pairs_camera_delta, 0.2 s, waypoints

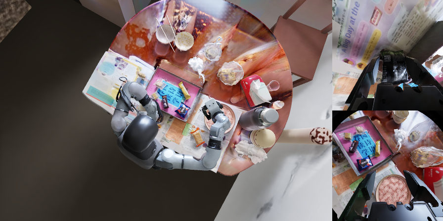R 225 -25 1138, -22 -48 85, 86 -50 -6, 63. L -75 22 1306, -3 -5 100, -8 -100 -5, 57. Camera 1320, 0 -12 -99

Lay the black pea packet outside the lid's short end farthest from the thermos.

R: position x=+0 y=+0 z=+0 rotation rx=-0.1 ry=+0.5 rz=+0.0 grip=+1 | L: position x=+1 y=-1 z=+1 rotation rx=+0.0 ry=+0.4 rz=-0.3 grip=-5
